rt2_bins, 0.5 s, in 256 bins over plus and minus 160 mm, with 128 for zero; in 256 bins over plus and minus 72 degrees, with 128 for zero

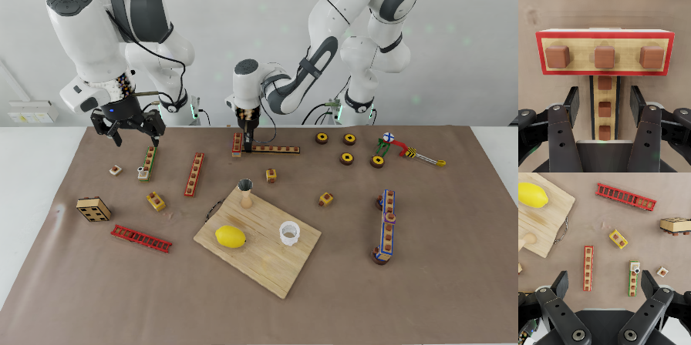R 549 -337 340, 0 -1 -100, -2 -100 1, 87. L 282 -74 32, 1 1 -100, -100 5 -1, 53. Camera 1043 -50 897, -59 1 -81, 1 100 1

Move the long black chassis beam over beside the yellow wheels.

0 128 128 128 128 128 128 1 128 128 122 128 128 128 98
